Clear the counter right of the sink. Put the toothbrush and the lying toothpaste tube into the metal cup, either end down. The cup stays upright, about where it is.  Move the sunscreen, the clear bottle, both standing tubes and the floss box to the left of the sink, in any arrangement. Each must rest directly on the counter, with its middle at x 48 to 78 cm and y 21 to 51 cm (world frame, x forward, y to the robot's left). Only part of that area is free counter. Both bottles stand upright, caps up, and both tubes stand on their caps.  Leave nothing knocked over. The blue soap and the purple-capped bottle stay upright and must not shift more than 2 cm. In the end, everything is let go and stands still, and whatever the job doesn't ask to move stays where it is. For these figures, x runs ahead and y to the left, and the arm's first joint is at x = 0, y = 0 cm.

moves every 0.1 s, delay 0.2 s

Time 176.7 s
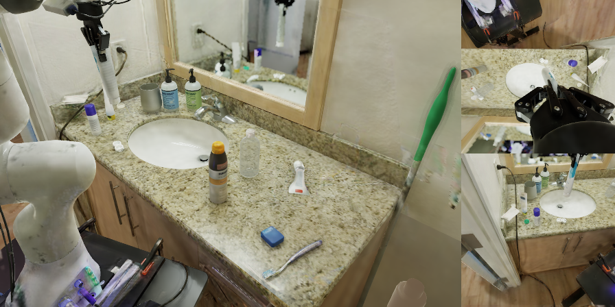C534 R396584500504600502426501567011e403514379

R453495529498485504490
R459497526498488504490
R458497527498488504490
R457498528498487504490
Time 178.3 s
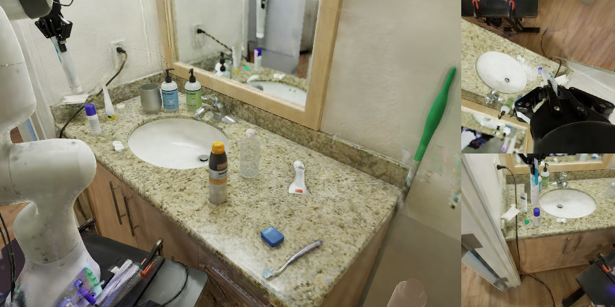C534 R358587519503600500405503532011e391523405

R482549515501488504490
R485544511500490504490
R488547507500491504490
R490549505501490504490
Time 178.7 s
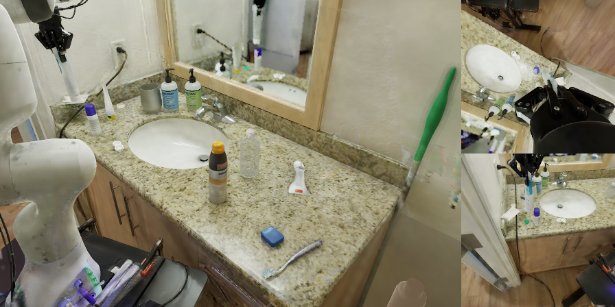C534 R355597523503600499403503524011e389525409

R491553504501490504490
R492555503501490504490
R492553502500492504490
R493547502500493504490
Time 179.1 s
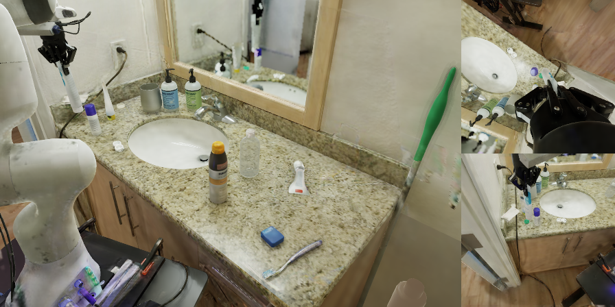C534 R354609524503600500402503517011e389527411

R494534503501495504490
R494529503501496504490
R494525503501497504490
R494524502501497503490
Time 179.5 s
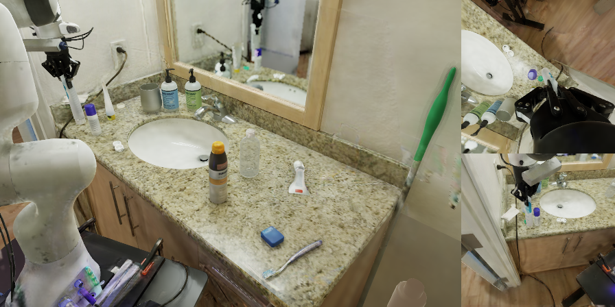C534 R354619523503600499401503513011e388528412

R494524503501497503490
R494522503501498503490
R495521503501498503490
R495521503501498503490
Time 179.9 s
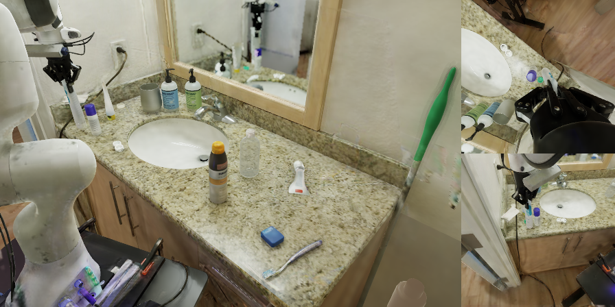C534 R354623523502600499401502513011e388528413

R495521503501498503490
R496519503501498503490
R496516503501498503490
R496514504501498503490
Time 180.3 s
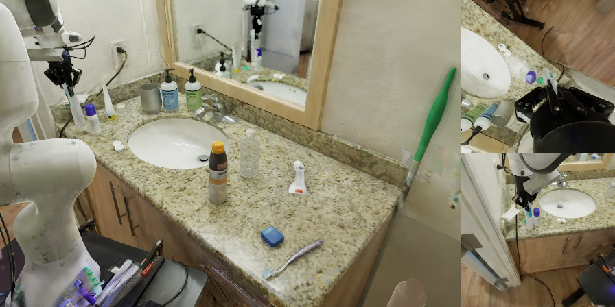C534 R354626523502600499401502513011e388529413

R496512504501498503490
R495511504501498503490
R495511503501498503490
R495511503501498503490
R495511503501498503490
R495511503501498503490
R495511504501498503490
R496510502501498503490
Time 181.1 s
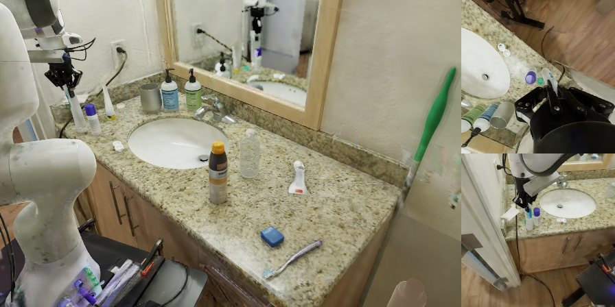C534 R354627523502600499401502512011e388529414

R497507501
R497504501
R497504500
R497504500
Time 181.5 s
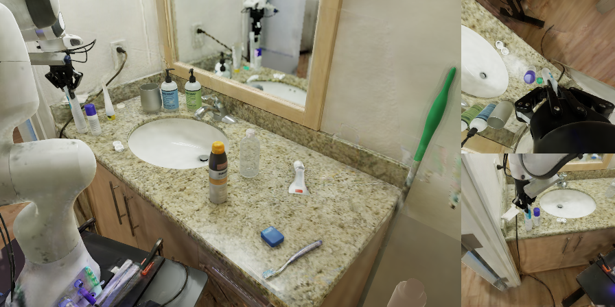C534 R353628524502600500401501511011e388529414

R497504500
R497504499
R498504499
R498504499
R498504499
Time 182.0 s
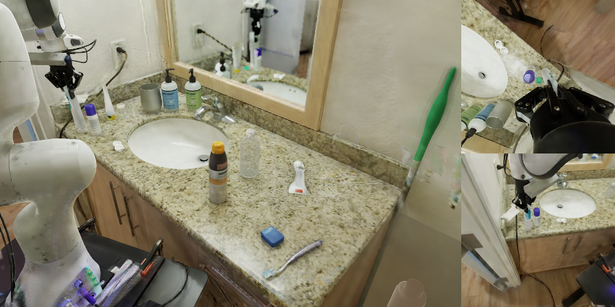C534 R353628524500600501401500511011e388529414

R498504498
R498504498
R498504498
R498504498
R498504498
R498504498
R498504498
R499504498
R499504498
R499504498499500500532
R499504498499500500532
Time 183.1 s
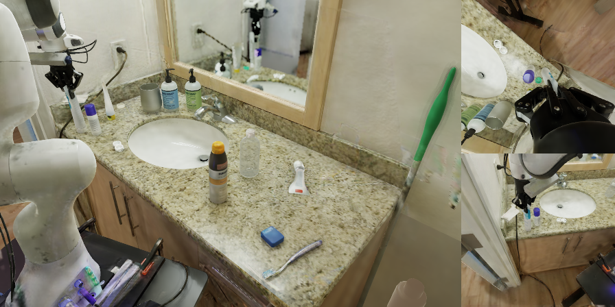C534 R353628525500600501401500511011e388529414

R499504498499500500531
R500501500500500500521
R500499501500500500512
R500498501
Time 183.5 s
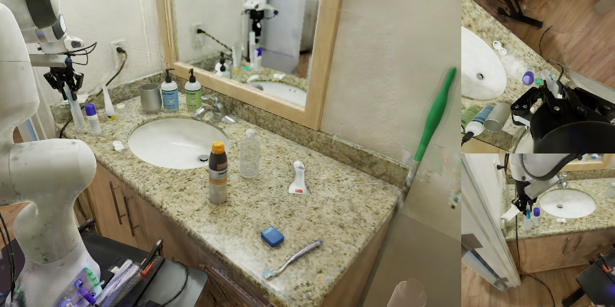C534 R352630524499600500401499511041e388529414

R500498501
R500498501
R501498501
R501498501
R501498501
R501498501
R501498501
R501488501
R501478501
R501467501
R501459499
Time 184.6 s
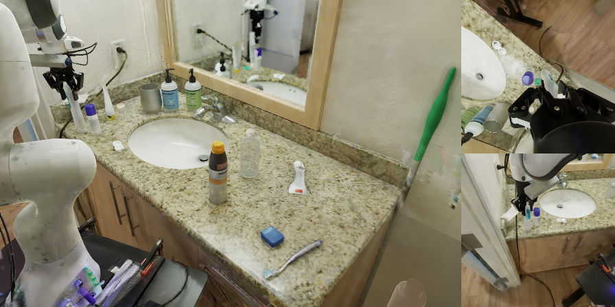C534 R352629524499600501401499511044e388529414

R506452496
R510449494
R523454491
R534461489
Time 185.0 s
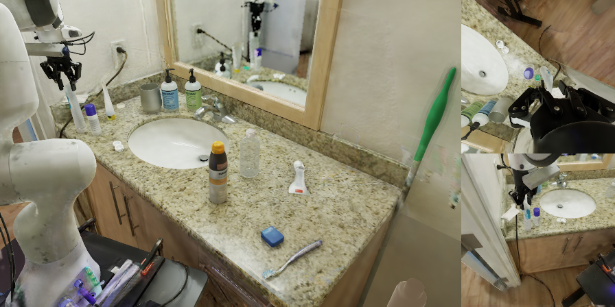C534 R352618525499600502401498511044e389527412

R537471488
R543481486
R545488482
R548493479
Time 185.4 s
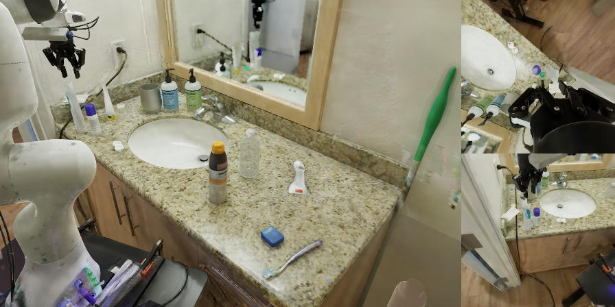C534 R360608524499600502401499510044e392525408

R538495480498499500500
R538496479
R539497479
R544498478
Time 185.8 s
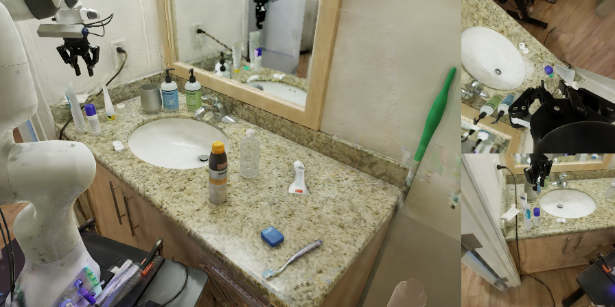C534 R374606522499600501400499510044e395522404

R537499481
R538500482
R539501482
R543503482501499500500
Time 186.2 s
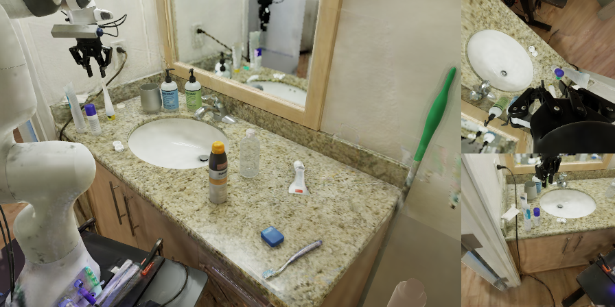C534 R386606518499600500400500509044e398520400

R535502484
R536503484
R538504484
R542505483
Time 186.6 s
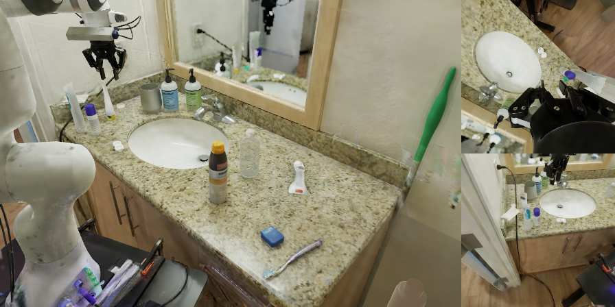C534 R398608515500600500400500509044e401519397

R536504485
R536505485501499500506
R537506484501499500506
R541507483
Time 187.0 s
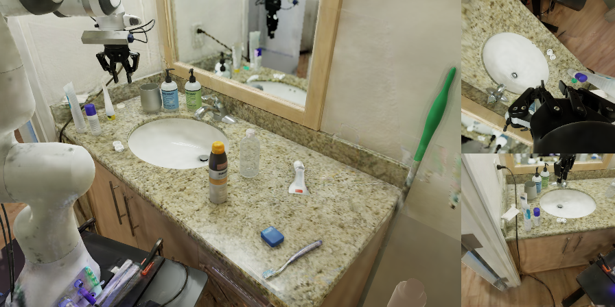C534 R410610512500600500400500508046e403518395

R534506485
R536506485
R537507485
R541508484501499500500
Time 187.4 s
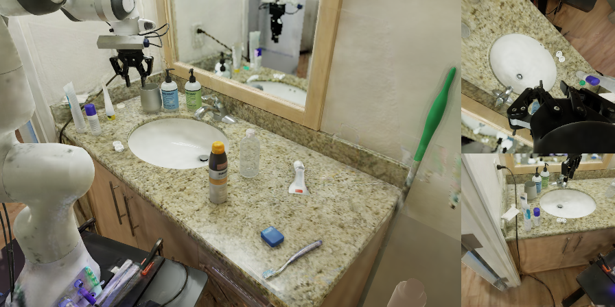C534 R420612509500600500400500508050e405518393

R534506486
R535506486501499500506
R536506486501499501506
R540508485
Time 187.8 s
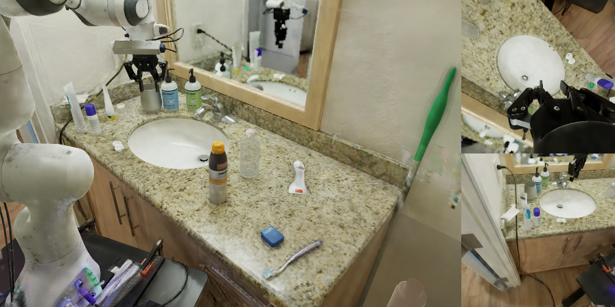C534 R432615505500600499400500507051e407517393

R533506488
R534507488
R536508489
R540511489501499500500
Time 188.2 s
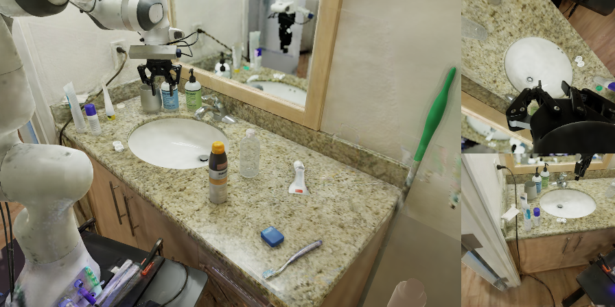C534 R444617501499600500400499506056e409518392

R534510491
R536511491500499500504
R537512492
R542513491
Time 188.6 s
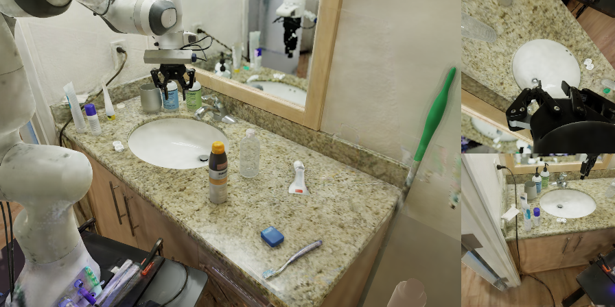C534 R454619498499600500400499506056e411518392

R536511494
R538510494
R540510495
R544510495500499499500
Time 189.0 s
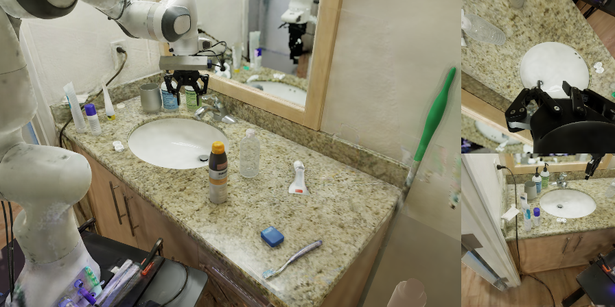C534 R465623494499600500400499505060e413518394

R538508498
R540509498
R542509498
R547510497500499500500
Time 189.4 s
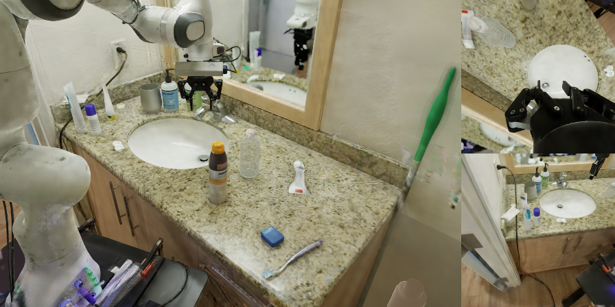C534 R477626490499600500400499504060e416520396

R540508498
R542509498
R543510498
R547511497
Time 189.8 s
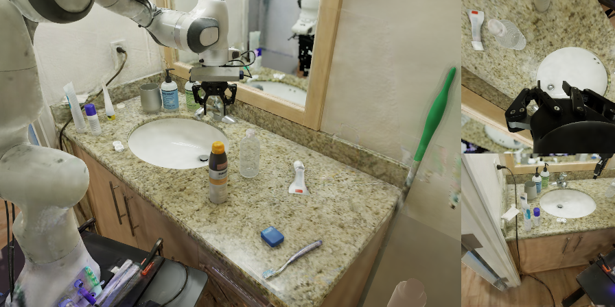C534 R489629487499600500400499504060e419522399

R540509498
R542509497500499499500
R544509497
R548510495
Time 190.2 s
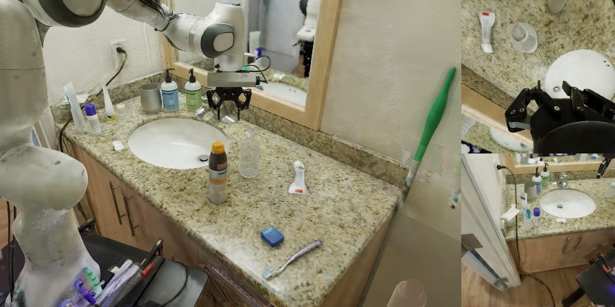C534 R500632484499600500400499503060e423524403

R541508497
R542509495
R543509494
R547510492500499500500
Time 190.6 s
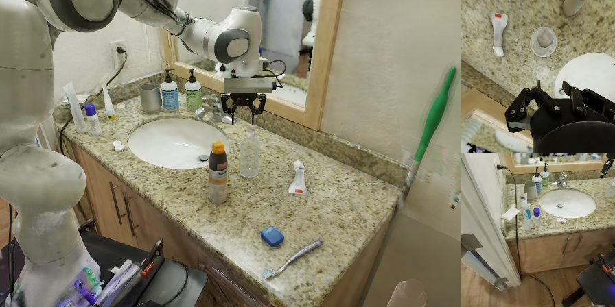C534 R511634481499600501400499503060e428528405

R540508494
R541508491
R541508489499499500500
R544508486
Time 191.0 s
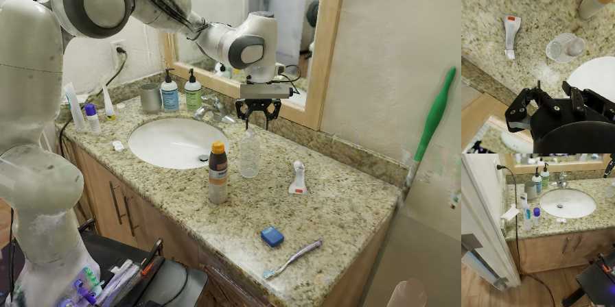C534 R522637477499600501400499502060e433531408

R536507489
R536507486
R537507484
R540507481498499501500
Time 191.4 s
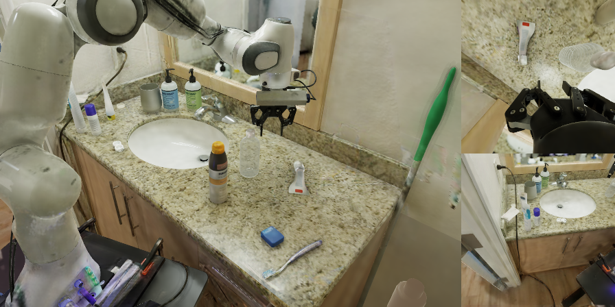C534 R532639472500600502400500502060e438534409

R541508479
R538508481
R533508485
R523506492
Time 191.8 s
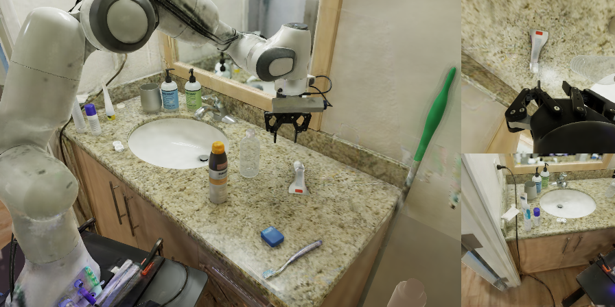C534 R543642465500600501400500501060e443538409

R518506495499499501500
R514507497
R513507498
R512506498
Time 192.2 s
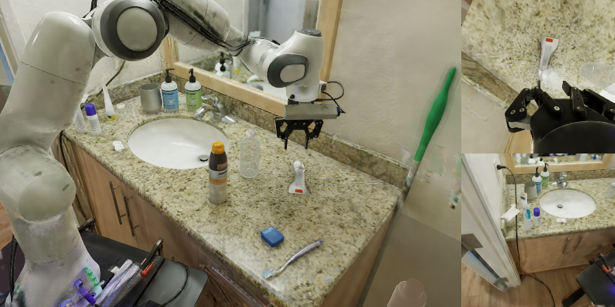C534 R550645461501600500400501501060e447542409

R511505498
R509506500
R506507501
R505508503
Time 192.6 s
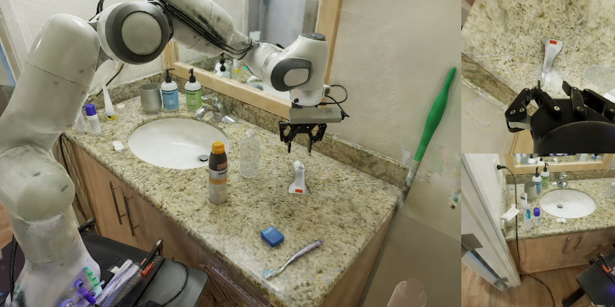C534 R552646459501600500400501500060e449543410

R504508504
R504505504
R505502504
R505500504
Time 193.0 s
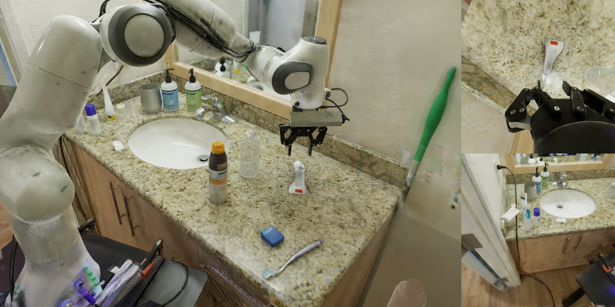C534 R552649459500600499400500500060e450545410

R506499504
R505500504
R505500504
R505500504
R505500504
R505500504
R505500504
R504500504
R503500502
hold
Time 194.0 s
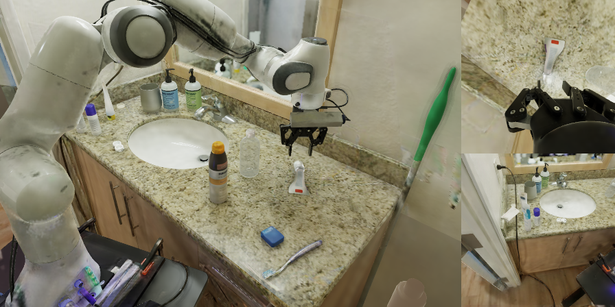C534 R553649460500600500400500500060e450545410

hold
hold
hold
hold
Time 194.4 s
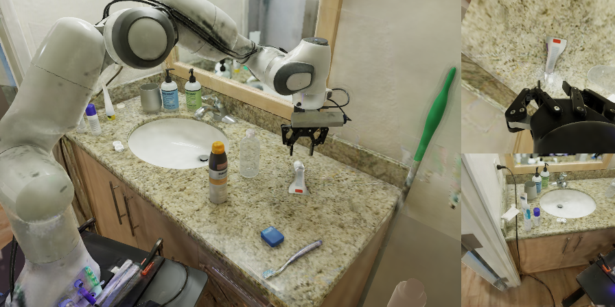C534 R554649460500600500400500500060e451546410

hold
hold
hold
hold
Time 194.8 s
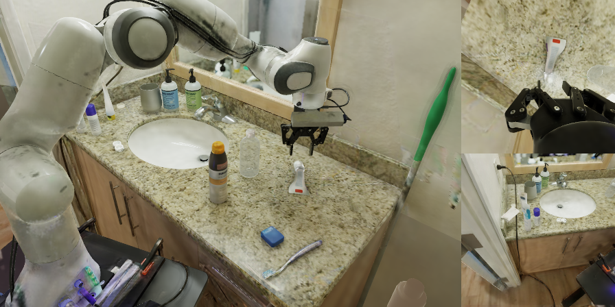C534 R554649460500600500400500500060e451546410

R500510501
R500520502
R500527502500501500500
R502529501
R504526501
R505517501
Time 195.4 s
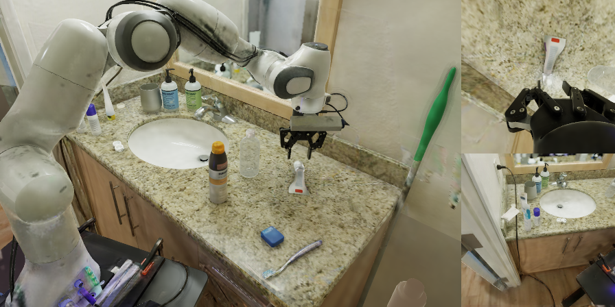C534 R552655460497600499400497501060e452548411

R505512502
R505509502
R505508503
R505509502
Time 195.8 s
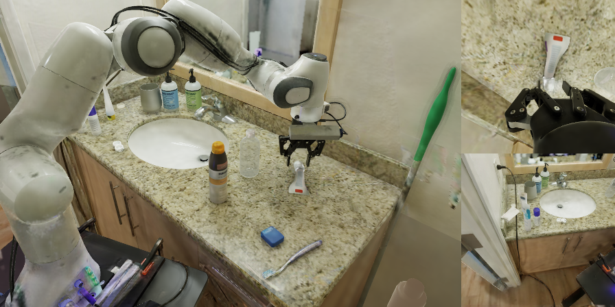C534 R553660460497600499400497501060e453550412

R504507502
R504508502
R504509502
R504508502
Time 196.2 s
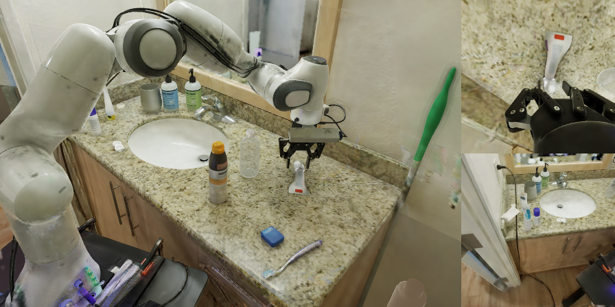C534 R553662460497600499400497501060e454551413

R504506502
R504503501
R505501501
R505500502
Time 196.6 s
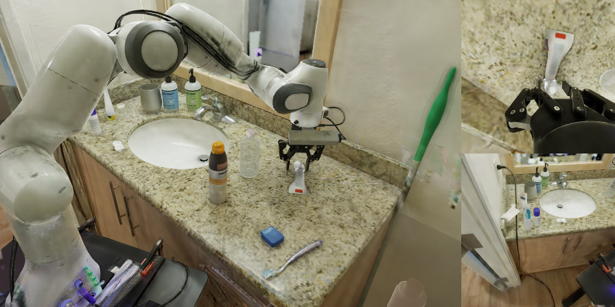C534 R553664460497600499400497501060e454552413

R504500502
R504500502
R504501502
R504501502
R504501502
R504501502
R504501501
R503501501
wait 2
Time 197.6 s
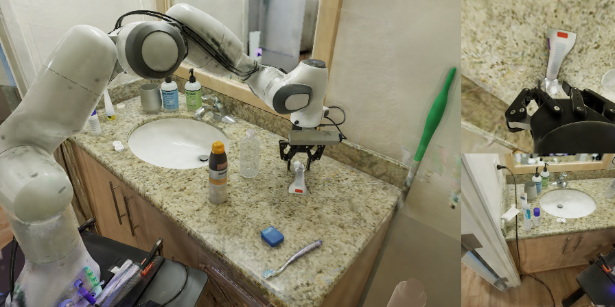C534 R553664460498600500400498501060e454552413

hold
R500500500501500500460
R499500499500500500460
R499500499500500500460
